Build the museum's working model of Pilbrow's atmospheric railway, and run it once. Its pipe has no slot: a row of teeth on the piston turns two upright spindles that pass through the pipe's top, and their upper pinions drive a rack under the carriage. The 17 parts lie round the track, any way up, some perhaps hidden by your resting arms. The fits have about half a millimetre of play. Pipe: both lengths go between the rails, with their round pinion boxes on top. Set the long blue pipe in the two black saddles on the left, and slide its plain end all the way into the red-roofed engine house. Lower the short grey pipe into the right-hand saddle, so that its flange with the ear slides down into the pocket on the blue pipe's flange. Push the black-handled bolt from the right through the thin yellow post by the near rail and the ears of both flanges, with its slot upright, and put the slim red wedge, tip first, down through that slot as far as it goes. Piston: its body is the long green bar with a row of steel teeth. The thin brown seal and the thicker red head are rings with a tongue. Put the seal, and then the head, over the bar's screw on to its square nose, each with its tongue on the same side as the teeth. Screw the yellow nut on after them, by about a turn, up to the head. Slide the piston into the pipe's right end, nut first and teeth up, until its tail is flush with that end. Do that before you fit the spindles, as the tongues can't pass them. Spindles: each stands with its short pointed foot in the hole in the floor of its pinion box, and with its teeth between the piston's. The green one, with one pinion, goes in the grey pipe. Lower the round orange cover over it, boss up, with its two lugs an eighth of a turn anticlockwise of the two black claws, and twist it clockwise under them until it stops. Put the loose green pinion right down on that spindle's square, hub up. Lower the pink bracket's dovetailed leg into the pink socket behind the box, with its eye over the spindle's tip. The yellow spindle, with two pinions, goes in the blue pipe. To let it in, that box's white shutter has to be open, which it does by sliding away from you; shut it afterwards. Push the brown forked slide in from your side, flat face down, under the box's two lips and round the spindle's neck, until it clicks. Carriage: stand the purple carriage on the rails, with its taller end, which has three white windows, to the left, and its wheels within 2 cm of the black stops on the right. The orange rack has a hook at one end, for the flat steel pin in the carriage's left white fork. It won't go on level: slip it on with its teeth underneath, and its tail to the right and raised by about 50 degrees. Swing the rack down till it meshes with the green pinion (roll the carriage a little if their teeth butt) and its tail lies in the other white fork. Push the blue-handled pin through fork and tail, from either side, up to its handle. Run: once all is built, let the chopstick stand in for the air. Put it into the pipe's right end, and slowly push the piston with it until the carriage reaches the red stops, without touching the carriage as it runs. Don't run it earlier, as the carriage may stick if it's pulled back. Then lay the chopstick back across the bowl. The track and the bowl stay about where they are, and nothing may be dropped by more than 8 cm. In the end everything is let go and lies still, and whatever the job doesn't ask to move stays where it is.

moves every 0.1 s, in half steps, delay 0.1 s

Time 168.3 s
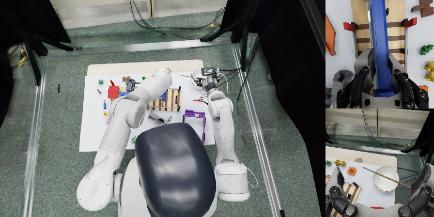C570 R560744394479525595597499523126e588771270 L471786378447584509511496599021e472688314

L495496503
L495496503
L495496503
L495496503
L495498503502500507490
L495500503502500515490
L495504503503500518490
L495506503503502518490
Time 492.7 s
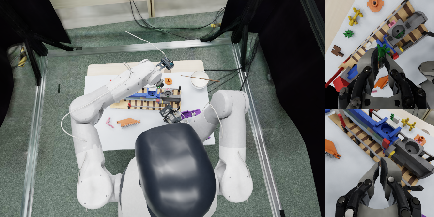C570 R507780351443541572576491565000e568680321 L502763383518595527570507429010e432692317

L554546484494508498491
L533532490496504499491e526528504
L524530494497502500491e520528502
L525530493497504497491
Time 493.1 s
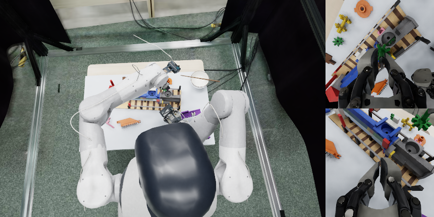C570 R507780351443541572576491565000e568680321 L510770381520595524568505427010e438696318

L525532493
L517524496
L512518495497502500491
L507516498
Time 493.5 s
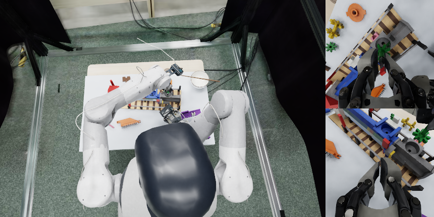C570 R507780351443541572576491565000e568680321 L515775380521595522566503425010e441700318

L500516500
L500518500
L501516499
L501516499
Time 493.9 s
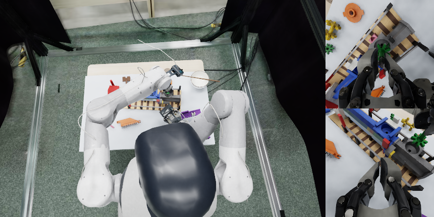C570 R507780351443541572576491565000e568680321 L515778380521595521566502425010e442702318

L500514500
L500510500
L501504499
hold
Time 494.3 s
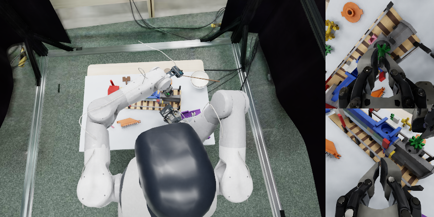C570 R507780351443541572576491565000e568680321 L515781380521595521566502425010e443703318

hold
L500504500
L500508500
L499510499
L499512499
L500512500
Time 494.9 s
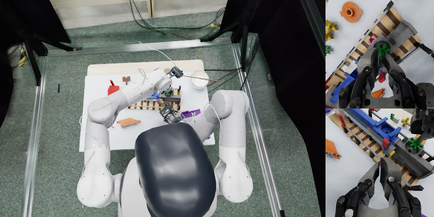C570 R507780351443541572576491565000e568680321 L515782380521595521566502425010e443703318

L500512500
L500512500
L500514500
L500514500
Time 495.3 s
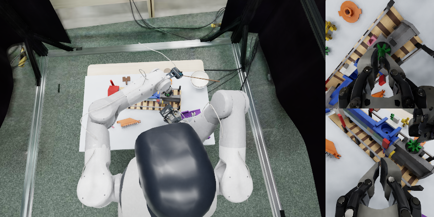C570 R507780351443541572576491565000e568680321 L515784380521595521566502425010e443705318

L501514499
L500516500
L500516500
L500516500
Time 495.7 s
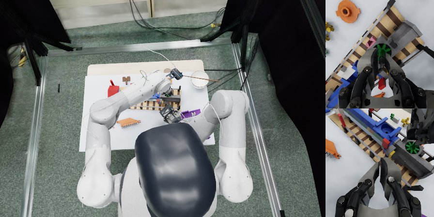C570 R507780351443541572576491565000e568680321 L515787380521595521566502425010e444706318

L499516499
L500510500
L500500500
hold
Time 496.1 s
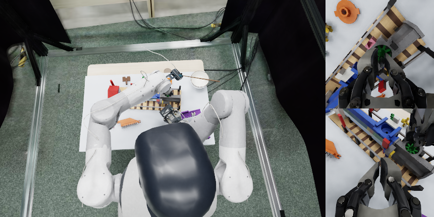C570 R507780351443541572576491565000e568680321 L515788380522595521566502425010e444707318

L499498499
hold
L500500500500500500514
L500500500500500500510
L500500500500500500507
hold
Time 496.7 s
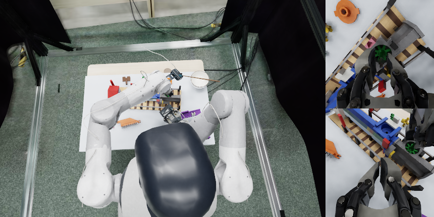C570 R507780351443541572576491565000e568680321 L515788380522595521566502425019e444706318

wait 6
R500500500500500500539 L494476495
R500500500500500500539 L487452491
R500500500500500500529 L478434494504490496500
R500500500500500500509 L474430493505480494500
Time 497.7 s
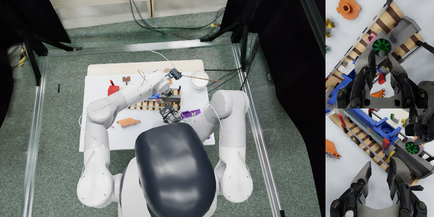C570 R507780351443541572576491565033e568680321 L513783379521595522567502426019e440704318

L473434492504480493500
L473436492504482493500
L465436491504480493500
L463434491505478491500e441490482
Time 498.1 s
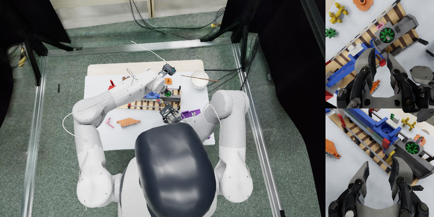C570 R507780351443541572576491565038e568680321 L506770378522594527578500437019e429699316

L478458494502488494500e465498488
L474468490501490493500
L454468486502482491500
L440458489504478490500
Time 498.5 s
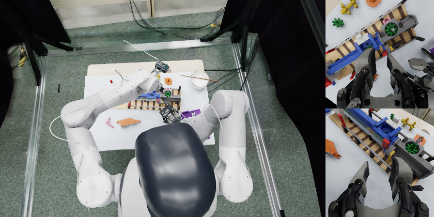C570 R507780351443541572576491565038e568680320 L500762376523592532585497447019e420697313

R504484522493506496500 L438468485504480490500
R507468544484512494500 L434478484505480488500
R503450556484514494500 L432484480504478490500
R501464535494508498500 L461490487502488494500
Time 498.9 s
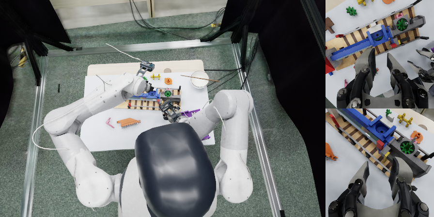C570 R509778356450550571579494561038e569673318 L486756373524589539592492461019e406697305

R501472541494508498500 L462494488502490494500e466516469
R507488552484512494500 L444498485501484490500
R506474572488514495500 L427500483502478489500
R503480545494508498500 L458498490501486493500
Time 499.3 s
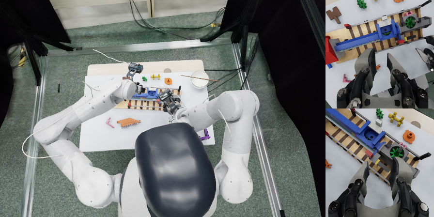C570 R510774365457558569583495555038e569666314 L475755371525587543595487472019e397699297

R501486544493510496500 L460500488501488493500
R506496553487514494500 L443498486504484490500
R504488571488514495500 L424502483503478487500
R501492544493508496500 L457500488501488493500
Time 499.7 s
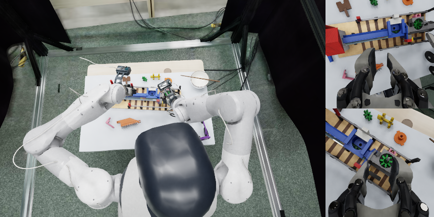C570 R512773376466566568588496548038e568664312 L464754369526584547596481482019e389701287

R501498544494508495500 L457500488501488493500
R505508552488512492500 L444498485502484489500
R507506568487516494500 L425502485502480489500
R504504541493510496500e494518510 L457502488501488493500
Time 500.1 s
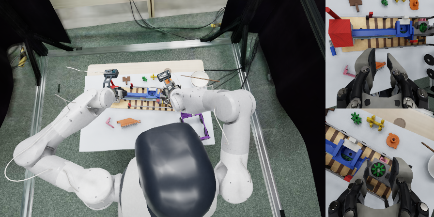C570 R513774386475572564591495541038e565665313 L453754366526582551596474493019e383700277

R504514538494510495500 L457500488501488493500
R505532542487514494500 L444498485503484487500
R505536555488516492500 L425500485503480487500
R505522534494510495500 L454502489501490493500
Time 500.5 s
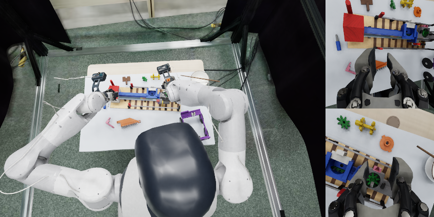C570 R514778394484578561594494533038e561671316 L443754364527579556594466503019e379699267

R503534527491510495500 L486502495
R506552529487516491500
R505558531490516491500
R501534517496508496500
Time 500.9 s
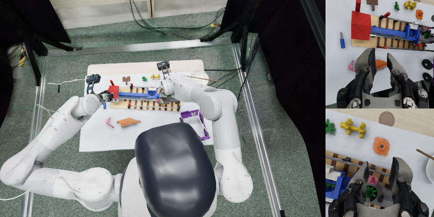C570 R515786401494583556597490524038e556680319 L439754363527578557593464505019e378697262

R502528513496508496500
R502530515494508495500
R501532514494508498500e495548509
R503526511496506496500e501542508
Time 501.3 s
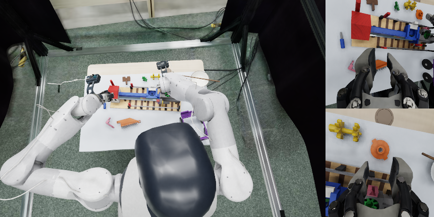C570 R516792404500585553597488519038e552688321 L439754363527578557593464505019e378697262

R502518507
R500514506
R499514504
R499516504
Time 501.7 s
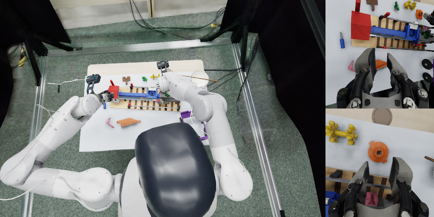C570 R516796405502586551598487517038e551694322 L439754363527578557593464505019e378697262

R499516504
R499514504
R500512503
R500506500e510512504
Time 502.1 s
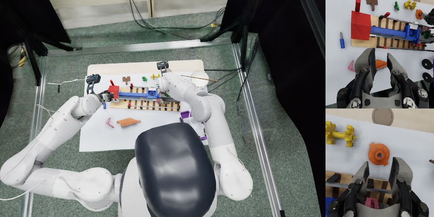C570 R516798406502586551598487517038e551697322 L439754363527578557593464505019e378697262

Re510508504
hold
hold
hold
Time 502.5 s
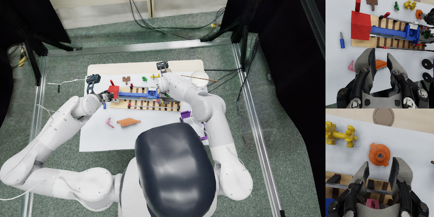C570 R516799406502586551598487517038e552698322 L439754363527578557593464505019e378697262

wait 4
R502504504
R502508510500500503500
R501512514
R502514513
R501514511
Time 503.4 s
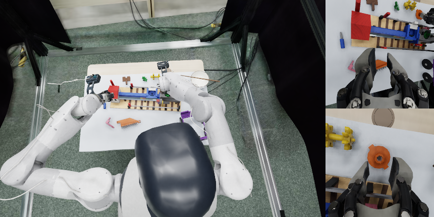C570 R516801408501586551598488517038e552701322 L439754363527578557593464505019e378697262

R498512509
R498510509
R496508507
R496508507
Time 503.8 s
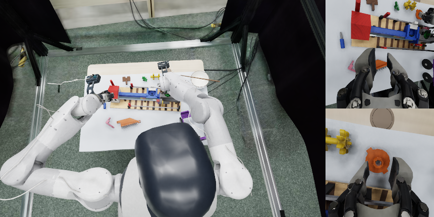C570 R517803409502586551598488517038e551705322 L439754363527578557593464505019e378697262

R496504504
R497500503
R496498502e507504501
R496498502
